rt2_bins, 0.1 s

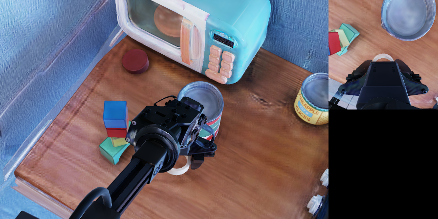R 341 52 64, 6 6 -100, 51 -86 -2, 40. Camera 94 -88 781, 37 24 -89, 55 -84 0

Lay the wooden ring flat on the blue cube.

0 128 135 144 129 128 127 255
